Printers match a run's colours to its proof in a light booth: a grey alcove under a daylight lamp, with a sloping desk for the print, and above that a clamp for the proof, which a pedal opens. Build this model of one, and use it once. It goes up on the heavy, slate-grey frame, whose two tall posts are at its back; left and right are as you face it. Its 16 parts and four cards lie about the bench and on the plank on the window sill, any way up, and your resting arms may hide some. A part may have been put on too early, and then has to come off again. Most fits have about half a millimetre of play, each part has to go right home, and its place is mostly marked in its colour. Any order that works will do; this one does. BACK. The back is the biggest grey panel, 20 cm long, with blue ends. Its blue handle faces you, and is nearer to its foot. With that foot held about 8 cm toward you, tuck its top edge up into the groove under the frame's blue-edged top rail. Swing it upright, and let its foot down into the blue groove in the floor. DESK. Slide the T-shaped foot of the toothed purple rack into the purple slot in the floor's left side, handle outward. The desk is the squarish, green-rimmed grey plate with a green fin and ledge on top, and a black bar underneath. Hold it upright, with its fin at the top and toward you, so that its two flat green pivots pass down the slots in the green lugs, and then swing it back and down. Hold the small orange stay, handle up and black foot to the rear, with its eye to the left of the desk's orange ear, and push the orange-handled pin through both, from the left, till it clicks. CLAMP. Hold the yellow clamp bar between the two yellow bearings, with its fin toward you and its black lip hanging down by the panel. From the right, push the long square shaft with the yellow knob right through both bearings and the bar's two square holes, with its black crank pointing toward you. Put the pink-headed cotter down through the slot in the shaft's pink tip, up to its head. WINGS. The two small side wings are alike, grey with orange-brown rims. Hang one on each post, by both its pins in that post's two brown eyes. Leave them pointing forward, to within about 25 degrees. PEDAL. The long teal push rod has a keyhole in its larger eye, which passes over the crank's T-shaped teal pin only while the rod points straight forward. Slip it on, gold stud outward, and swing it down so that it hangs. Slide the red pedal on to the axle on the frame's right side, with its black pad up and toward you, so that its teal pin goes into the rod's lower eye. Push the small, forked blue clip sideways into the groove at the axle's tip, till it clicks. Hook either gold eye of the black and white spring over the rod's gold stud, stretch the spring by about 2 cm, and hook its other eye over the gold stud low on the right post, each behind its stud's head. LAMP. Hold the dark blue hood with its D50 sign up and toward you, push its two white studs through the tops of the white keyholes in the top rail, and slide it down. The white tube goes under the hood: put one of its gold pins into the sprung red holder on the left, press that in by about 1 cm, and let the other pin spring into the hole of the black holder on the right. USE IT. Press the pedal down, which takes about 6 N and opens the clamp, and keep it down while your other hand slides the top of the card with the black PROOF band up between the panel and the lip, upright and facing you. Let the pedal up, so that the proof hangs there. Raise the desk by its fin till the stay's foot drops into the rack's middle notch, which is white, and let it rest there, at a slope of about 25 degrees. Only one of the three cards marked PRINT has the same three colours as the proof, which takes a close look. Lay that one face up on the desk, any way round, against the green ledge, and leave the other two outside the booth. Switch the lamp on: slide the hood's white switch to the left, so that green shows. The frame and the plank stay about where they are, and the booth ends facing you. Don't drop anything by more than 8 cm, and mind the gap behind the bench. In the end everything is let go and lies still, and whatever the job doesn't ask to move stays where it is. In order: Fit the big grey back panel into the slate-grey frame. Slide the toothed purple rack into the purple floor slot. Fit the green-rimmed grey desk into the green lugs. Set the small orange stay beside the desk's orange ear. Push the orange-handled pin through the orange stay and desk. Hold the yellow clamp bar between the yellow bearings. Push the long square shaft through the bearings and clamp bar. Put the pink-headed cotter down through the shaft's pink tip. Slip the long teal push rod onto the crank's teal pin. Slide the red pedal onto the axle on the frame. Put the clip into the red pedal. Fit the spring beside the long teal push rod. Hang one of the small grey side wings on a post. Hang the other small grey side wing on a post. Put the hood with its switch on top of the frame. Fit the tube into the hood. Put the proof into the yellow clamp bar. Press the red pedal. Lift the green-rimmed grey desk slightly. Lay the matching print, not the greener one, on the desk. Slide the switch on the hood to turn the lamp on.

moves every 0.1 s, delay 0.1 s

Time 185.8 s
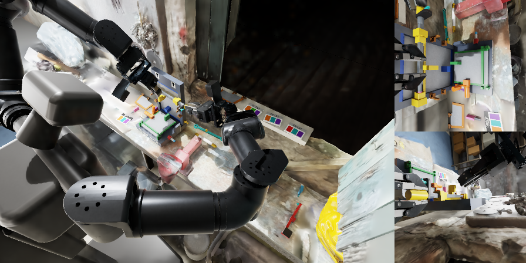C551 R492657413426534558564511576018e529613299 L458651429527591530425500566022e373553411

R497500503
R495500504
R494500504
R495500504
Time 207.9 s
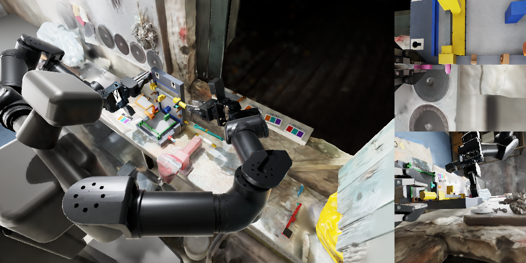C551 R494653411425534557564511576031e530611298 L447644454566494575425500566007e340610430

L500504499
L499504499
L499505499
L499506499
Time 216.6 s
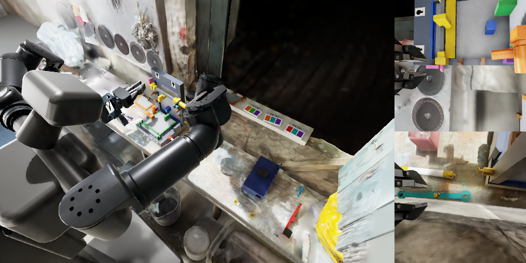C551 R517696416499600499554501584027e507607342 L439651445566494575425500566020e337614428

R500508500
R499507500e502511498
R499505500e503510497
R496505500
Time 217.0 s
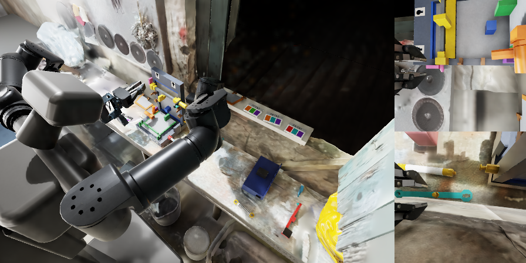C551 R518699416500600499554501584027e507610342 L439651445566494575425500566020e337614428

R498505500
R499504501
R499504501
R499503501
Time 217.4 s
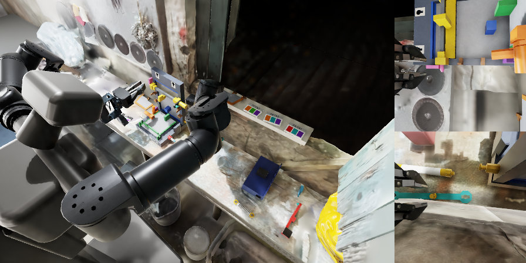C551 R517701416500600499554501584027e507612342 L439651445566494575425500566020e337614428

R499503501
R499502501
R499502501e502508498
R499502502501500501500e502509497
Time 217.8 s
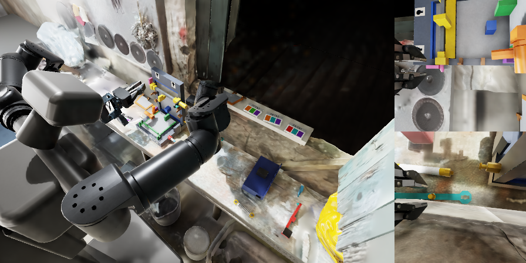C551 R518702416500600499554501584027e507613342 L439651445566494575425500566020e337614428

R497504500
R499503500
R500502501
R500502501
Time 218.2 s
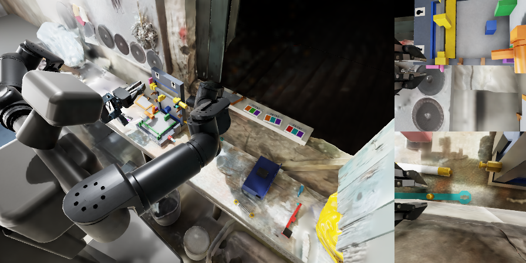C551 R517703416499600499554501584027e507615341 L439651445566494575425500566020e337614428

R499501501
R499501501
R499502502
R499502502
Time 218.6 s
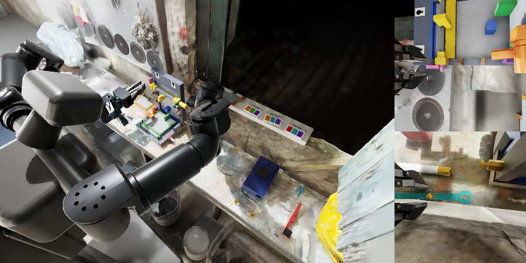C551 R517704416499600499554501584027e507616341 L439651445566494575425500566020e337614428

R499501501500500500473e500507498
R499500501500500500473e501507498
R497502500500500502483
R497502500500500502489
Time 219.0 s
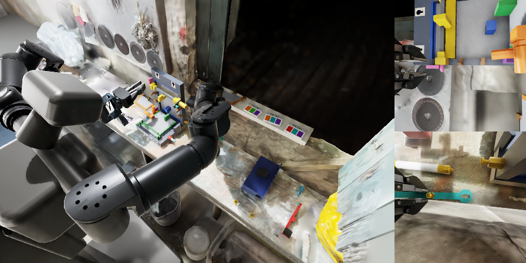C551 R518704416500600499554501584012e507617341 L439651445566494575425500566020e337614428

R498502500500500501489
R498502500500500500489
R498502500
R498501500
R498501500
R498502500
R498502500
R498502500
R499492500
R499483500
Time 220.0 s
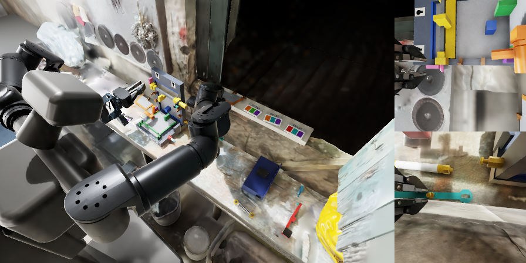C551 R517704416499600499555501584012e507617341 L439651445566494575425500566020e337614428

R501466501
R503454502
R503467503
R503485504
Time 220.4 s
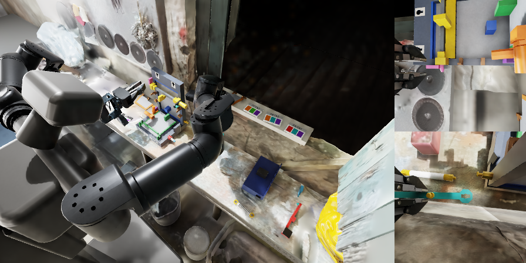C551 R517693416498600498554502584012e509611339 L439651445566494575425500566020e337614428

R501497501
R501498501
R501498501
R501498501
R501498501
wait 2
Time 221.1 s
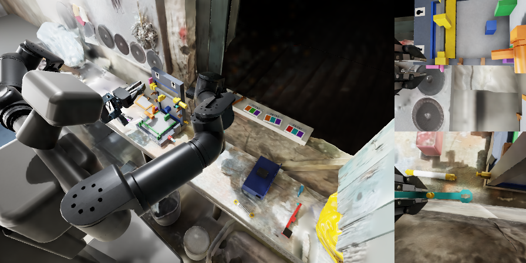C551 R517691416499600499554502584012e510610338 L439651445566494575425500566020e337614428

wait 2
R500500498501501502490e503500497
R501500494503503506490e511499488
R501499488507505510490e520497476
R502495483510508513490e528495464
R502488479512510516490e531495453
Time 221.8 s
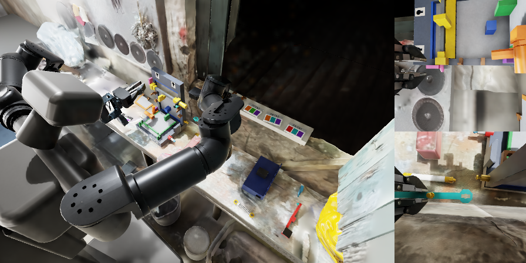C551 R517691413488599506559502581012e515609332 L439651445566494575425500566020e337614428

R500480477514512517490e531495445
R499474475515513517490e528495439
R498469475515514516490e522495438
R499467477514514514490e516495441
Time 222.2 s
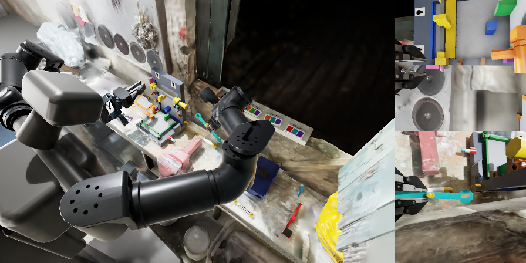C551 R516683404468590529572503570012e526607311 L439651445566494575425500566020e337614428

R499468479512512512490e510496448
R499474483509509508490e505498459
R499483489506506505490e502499475
R498493496502502502490e501499490
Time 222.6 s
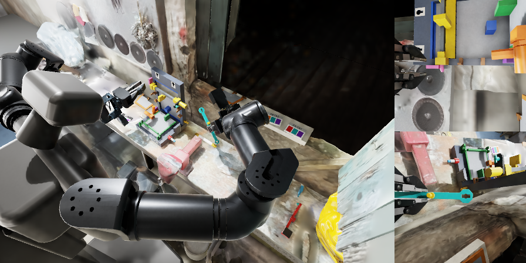C551 R515672397461579548581505558012e530606293 L439651445566494575425500566020e337614428

hold
hold
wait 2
R495499499500500502490e500500500
R485498497499500507490e500500499
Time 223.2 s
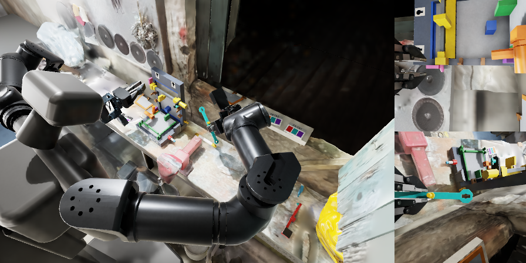C551 R515671396460578549582506557012e531606291 L439651445566494575425500566020e337614428

R472496494498500513490e500501498
R461494491497500519490e500501498
R453490489496500524490e500502497
R451485488495501526490e500502497
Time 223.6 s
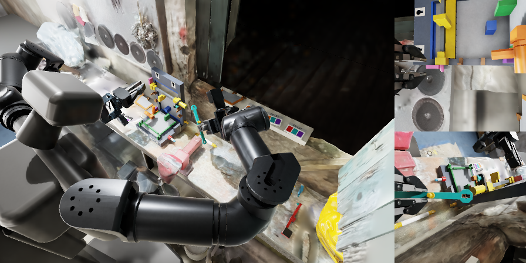C551 R502668394444568547578526557012e531606290 L439651445566494575425500566020e337614428

R451478489495501527490e500502497
R454475489494502528490e500502496
R459472491494502527490e500502496
R467473492495502524490e500502496
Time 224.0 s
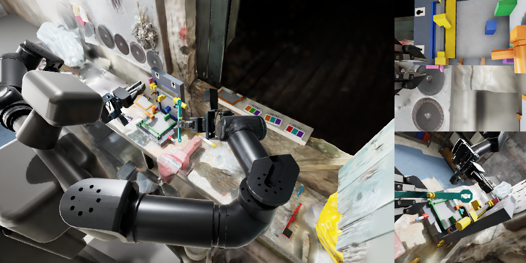C551 R482657390422544544562559552012e531606289 L439651445566494575425500566020e337614428

R475475495496502521490e500502497
R483481496497502516490e500502497
R490489498498501510490e500501498
R497497498499500504490e500501499
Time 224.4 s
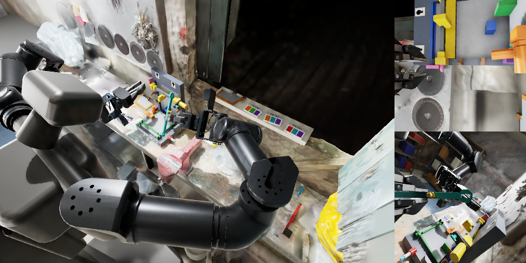C551 R472647388414524544545576547012e531607288 L439651445566494575425500566020e337614428

hold
hold
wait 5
R499501501498501502490e500501500
R496502503495504507490e500505501
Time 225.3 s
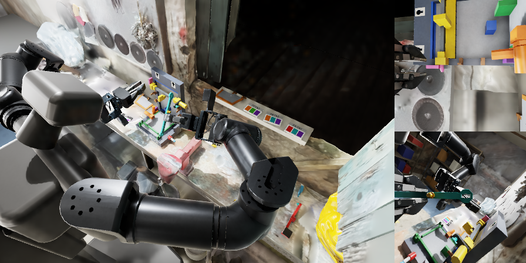C551 R472647388413522544543578546012e531607288 L439651445566494575425500566020e337614428

R492505505491507514490e500510502
R490509507487510520490e499515503
R492515509483512522490e499518504
R494519510481512523490e498519505
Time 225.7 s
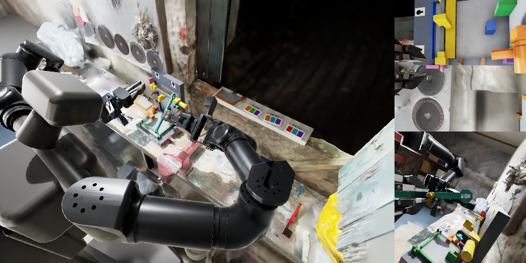C551 R469647391415509552528591530012e531611289 L439651445566494575425500566020e337614428

R497521511481511523490e498519505
R498522509482510520490e498518504
R499520507485508515490e498514502
R499514503490505509490e499509501
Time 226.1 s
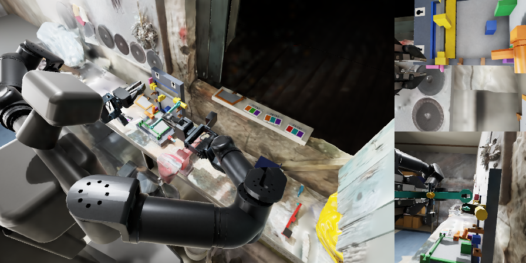C551 R469654395423499564501600503012e530618290 L439651445566494575425500566020e337614428

R500508501496502504490e499504500
R500503500
hold
hold
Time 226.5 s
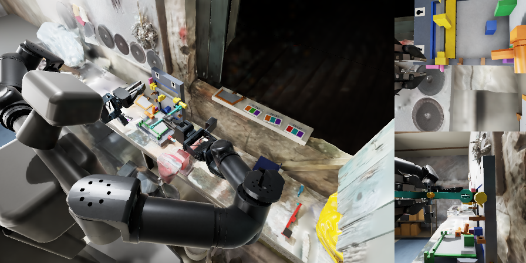C551 R469656396425498566495600497012e530620290 L439651445566494575425500566020e337614428

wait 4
L502497499500500501500e497500499
L506490497498502503500e487498494
L510482491495505505500e475497488
L510474483493509505500e468496482
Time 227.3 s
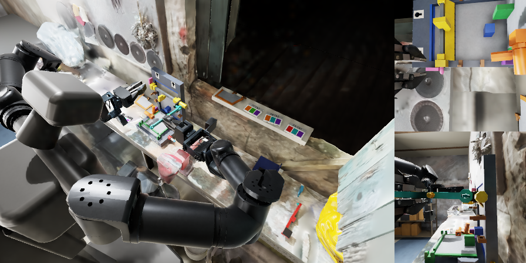C551 R469656396425499566495600497012e530620290 L441650443568499573427498568020e334614426

L509471474493512505500e467496479
L506474471494512504500e472498481
L504480478496508502500e483499487
L502489491499503500500e493500495
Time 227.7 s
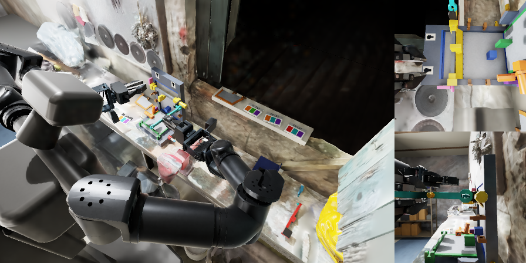C551 R469656396425499566495600497012e530620290 L444643433578513561438500579020e322613420

L501495498
hold
hold
hold
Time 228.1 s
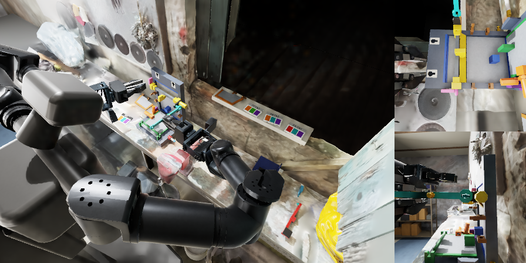C551 R469656396425499566495600497012e530620290 L444641432579513560439500580020e321613418

hold
L503499500501501501500e501499501
L510498500502505503500e503497503
L519495501503509505500e506494505
L525490503504512508500e509490507
L529485501504515509500e511487509
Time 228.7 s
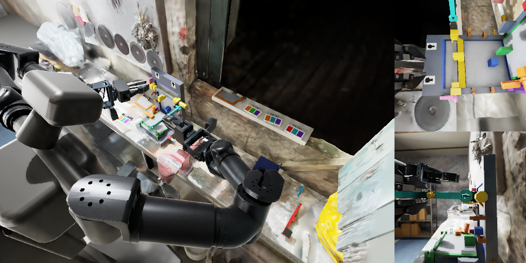C551 R469656396425499566495600497012e530620290 L449642431583518552448495585020e322611420

L529479497503517510500e512483509
L526475491502519511500e512480508
L521468484501521511500e511478507
L513464477498521511500e510476505
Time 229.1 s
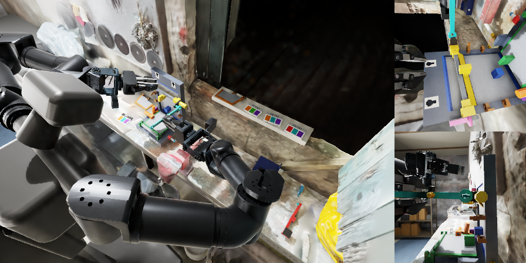C551 R469656396425499566495600497012e530620290 L460637427590534528475489596020e327605423

L505460470497521510500e509475503
L498459465496520508500e507475500
L492461463496518507500e505477499
L489466465497516506500e504480498
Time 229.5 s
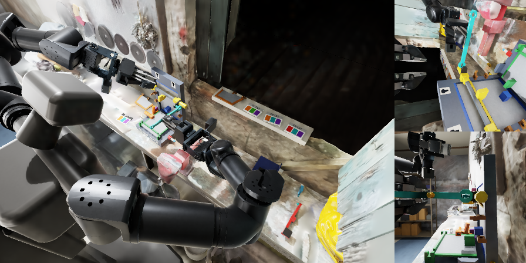C551 R469656396425499566495600497012e530620290 L460625412587549496507496600020e330596424

L489473472498512505500e504484498
L493482483499507503500e502490499
L498490494e501496500
L501496500
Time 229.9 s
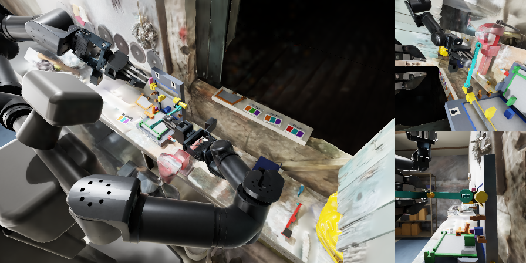C551 R469656396425499566495600497012e530620290 L456617402582554482522500598020e331590423

hold
hold
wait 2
R500499500498500500490
R500498500497500501490
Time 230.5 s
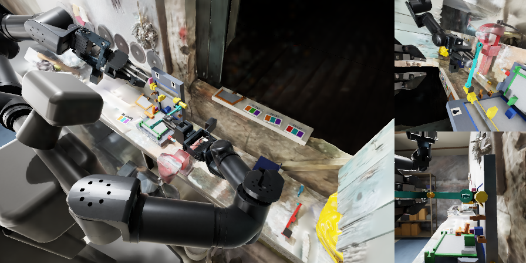C551 R469656396425499566495600496012e530620290 L456616402582554481522500598020e331590423

R499496500497499502490
R500497500497499502490
R500498501
R500499502
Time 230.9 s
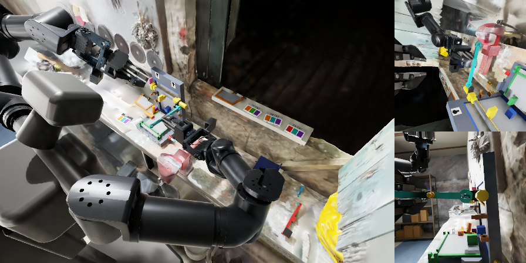C551 R468655396425500566493599493012e530619291 L456616402582554481522500598020e331590423

R499499502499500501490
R499499502
R499500501
R499500502
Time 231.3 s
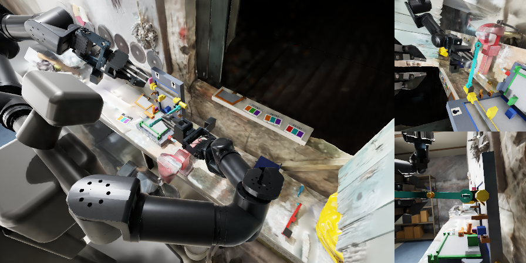C551 R468655396425499566492599492012e530619291 L456616402582554481522500598020e331590423

R498500502
R499500502
R499500501
R498500501
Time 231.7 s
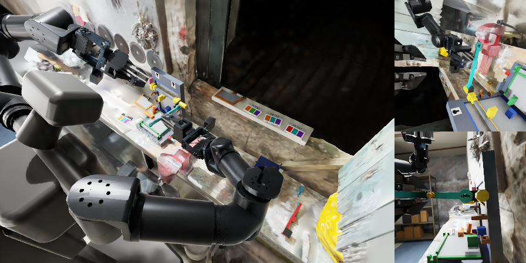C551 R467655397425499566492599492012e530619292 L456616402582554481522500598020e331590423

R498500501
R498500501
R498500502
R498500502
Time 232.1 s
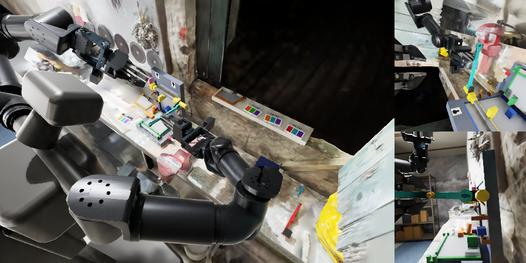C551 R467655397425499566492599492012e530619292 L456616402582554481522500598020e331590423

R498500502
R498500502
R498500502
R498500502
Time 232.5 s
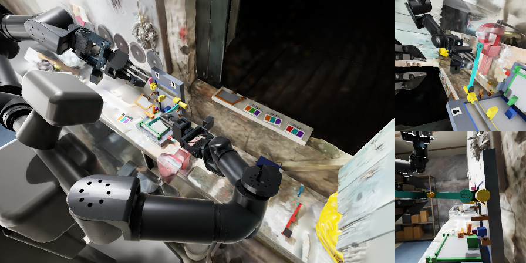C551 R466655398425499566492599492012e529619293 L456616402582554481522500598020e331590423

R498500502
R498500501
R498499501
R498499502
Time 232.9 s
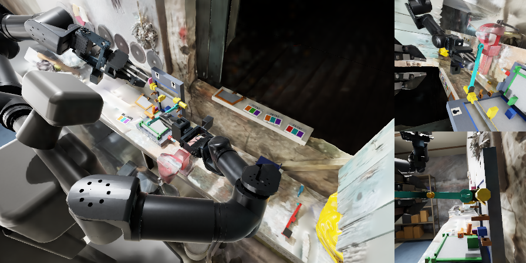C551 R465655398425500566492599492012e529620293 L456616402582554481522500598020e331590423

R498499502
R498499501
hold
hold
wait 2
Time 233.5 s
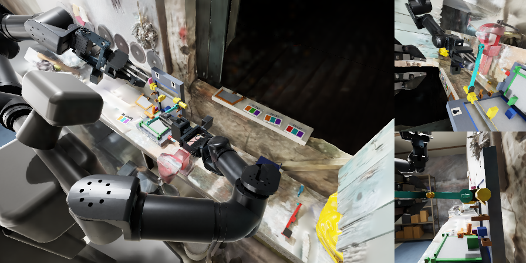C551 R465655399425500566492599492012e529620294 L456616402582554481522500598020e331590423

R500502500502499498490
R500504500505499495490
R500505501505500495490
R500504500505500496490
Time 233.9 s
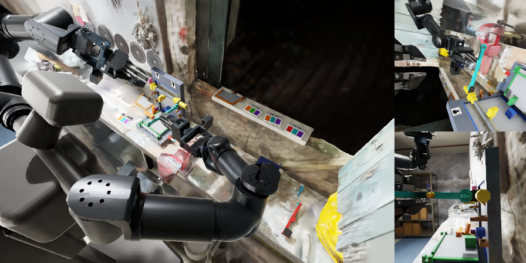C551 R465657399424500565497600496012e529620294 L456616402582554481522500598020e331590423

R501504500505500496490
R501504500505500496490
R501503500504500497490
R501503500503499498490
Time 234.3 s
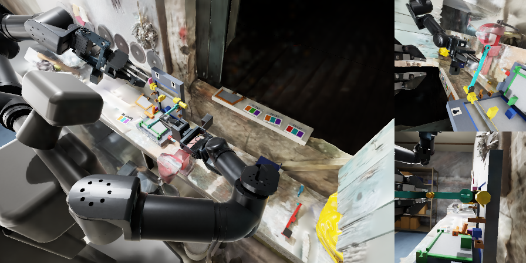C551 R465659399424500565503600502012e529621294 L456616402582554481522500598020e331590423

R501503500503499497490
R501503500503500497490
R501502500503500498490
R501502500503500498490
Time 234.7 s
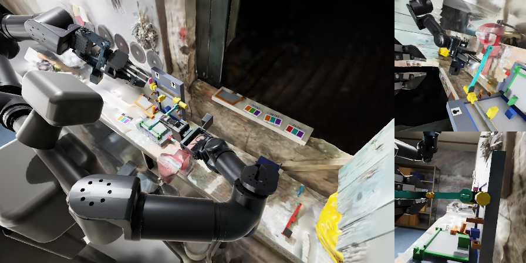C551 R465660399424501564506600507012e529621294 L456616402582554481522500598020e331590423

R501502500502500498490
R501502500
R501502500502500498490
R501503500503500498490
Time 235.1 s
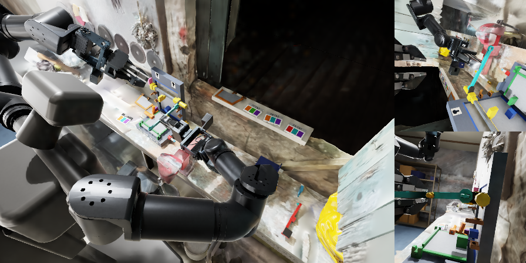C551 R465661399423501564509599509012e529621294 L456616402582554481522500598020e331590423

R501502500502500498490
R501502500502500498490
R501502500503500498490
R501502499503500498490
